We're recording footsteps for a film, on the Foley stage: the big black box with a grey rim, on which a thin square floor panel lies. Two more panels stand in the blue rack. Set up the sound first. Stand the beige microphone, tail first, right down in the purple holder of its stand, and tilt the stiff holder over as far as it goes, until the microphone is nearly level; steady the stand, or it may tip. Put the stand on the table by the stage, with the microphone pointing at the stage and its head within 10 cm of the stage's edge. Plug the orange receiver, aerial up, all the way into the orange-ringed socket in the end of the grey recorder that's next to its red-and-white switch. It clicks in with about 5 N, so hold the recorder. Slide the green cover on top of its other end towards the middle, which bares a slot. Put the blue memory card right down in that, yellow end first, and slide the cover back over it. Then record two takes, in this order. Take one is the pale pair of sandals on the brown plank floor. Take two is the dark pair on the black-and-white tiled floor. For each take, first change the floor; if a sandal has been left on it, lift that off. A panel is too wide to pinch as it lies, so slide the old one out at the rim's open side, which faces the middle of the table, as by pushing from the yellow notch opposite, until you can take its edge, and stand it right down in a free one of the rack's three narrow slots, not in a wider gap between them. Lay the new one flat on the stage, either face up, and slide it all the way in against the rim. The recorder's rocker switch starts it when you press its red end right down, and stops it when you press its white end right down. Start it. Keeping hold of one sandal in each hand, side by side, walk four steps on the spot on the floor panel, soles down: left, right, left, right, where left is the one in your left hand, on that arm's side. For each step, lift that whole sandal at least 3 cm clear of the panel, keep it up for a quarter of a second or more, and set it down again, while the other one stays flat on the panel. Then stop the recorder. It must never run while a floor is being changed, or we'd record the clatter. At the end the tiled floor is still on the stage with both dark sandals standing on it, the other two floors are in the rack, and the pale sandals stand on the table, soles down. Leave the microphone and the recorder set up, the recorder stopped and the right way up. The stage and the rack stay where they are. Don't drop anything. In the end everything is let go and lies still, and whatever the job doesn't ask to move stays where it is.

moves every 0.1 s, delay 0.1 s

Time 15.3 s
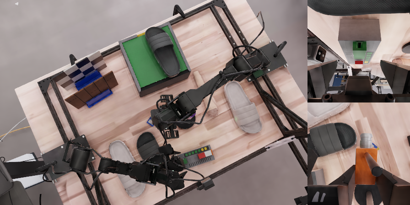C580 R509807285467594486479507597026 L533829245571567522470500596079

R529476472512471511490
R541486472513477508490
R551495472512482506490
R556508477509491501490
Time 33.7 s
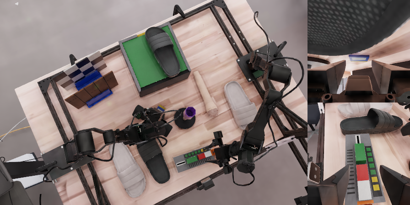C580 R555823251422559480474498597044 L508845303544563564417500556047

hold
hold
hold
hold
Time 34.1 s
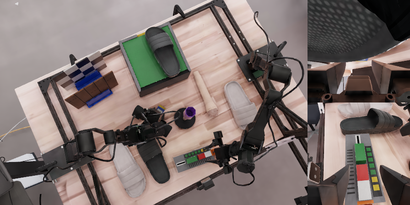C580 R555823251422559480474498597044 L507845303544562565417500556047

L500500500
L500503500
L500504500
L500505500
L499504500
L499504500
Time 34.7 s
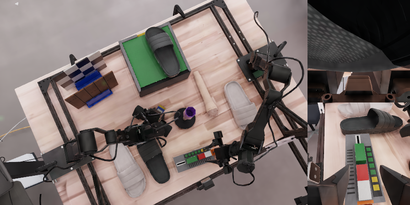C580 R555823251422559480474498597044 L508846303544562565417500556047

L499504500
L500505500
L499506500
L500500500
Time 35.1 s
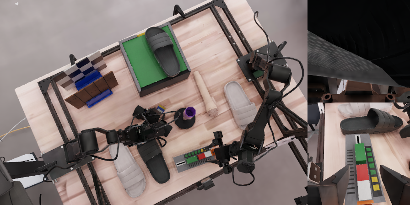C580 R555823251422559480474498597044 L508847304544561566417500556047

L500500500500500500500
hold
hold
hold
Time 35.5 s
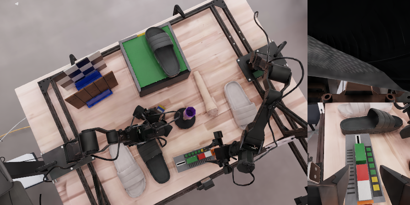C580 R555823251422559480474498597044 L508847304545561566417501556047

L499502499500500501494
L499502500500500500494
L500501500500500500488
L500501499500500500488
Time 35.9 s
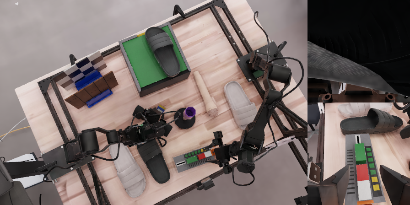C580 R555823251422559480474498597044 L508847304544560567417500555041

L500500499500500500488
L500501500500500500488
L500501500499500501494
L500500499499501500494
